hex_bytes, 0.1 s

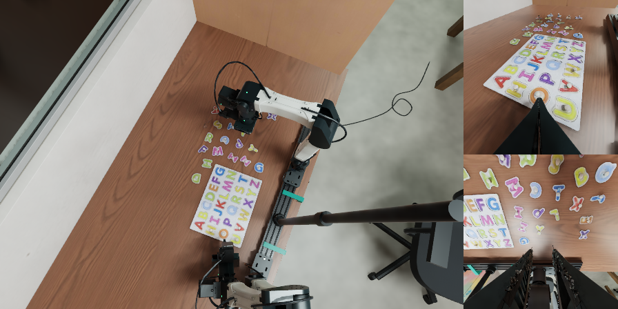R 60 927 392, 1 100 0, 37 -1 93, 30. L -24 1060 -46, -7 50 86, 100 4 6, 0. Camera 1115, 0 96 29, 100 0 0

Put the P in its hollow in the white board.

86D8078357FE7F67129927D6801815800800800FFF
